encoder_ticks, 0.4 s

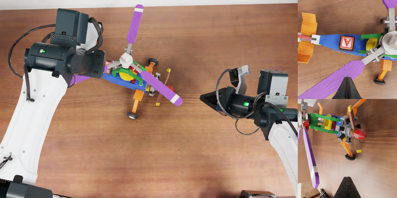R joints -5 75 42 -23 -52 26, 301 -140 173, 42 76 -49, 0 -54 -84, 0. L joints -13 92 91 -60 -1 0, 385 164 246, 46 -10 -88, -21 -98 0, 0. Camera 24 20 904, 36 0 -93, -3 -100 -1
1989,2896,2529,1792,1452,2347,0,1904,3097,3081,1365,2042,2050,0

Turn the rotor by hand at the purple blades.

1989,2896,2529,1792,1452,2347,0,1914,3119,3059,1372,2048,2050,0
